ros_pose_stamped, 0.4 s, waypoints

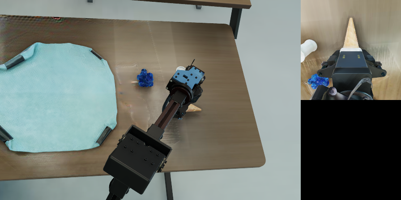R 342 -227 30, 1 0 -100, -100 5 -1, 40. Camera -4 -2 743, 44 -19 -88, -7 -98 18
pose: {position: {x: 0.3415, y: -0.2269, z: 0.0304}, orientation: {x: -0.688, y: 0.726, z: -0.002, w: 0.003}}
gripper: {position: 0.0398}

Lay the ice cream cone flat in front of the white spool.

pose: {position: {x: 0.3415, y: -0.2241, z: 0.0226}, orientation: {x: -0.689, y: 0.725, z: 0.006, w: -0.002}}
gripper: {position: 0.0237}
